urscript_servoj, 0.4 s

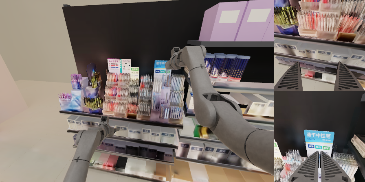R joints -12 0 0 -75 0 -65 0, 772 -230 461, 92 0 -38, 0 -100 0, 4. L joints 67 0 0 -103 1 55 0, 533 221 44, 77 -1 -64, -1 -100 0, 119. Base. Camera -108 23 678, 90 -1 -44, -1 -100 -1
servoj([-0.2140, -0.0076, -0.0063, -1.3077, 0.0061, -1.1363, 0.0017]) # right
rq_move(245) # right
servoj([1.1657, -0.0070, 0.0080, -1.7921, 0.0100, 0.9683, -0.0073]) # left
rq_move(2) # left
set_base([0.000, 0.000, 0.0000])

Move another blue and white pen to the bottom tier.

servoj([-0.4937, 0.0234, -0.0133, -1.7684, -0.0001, -1.3113, -0.0266]) # right
rq_move(254) # right
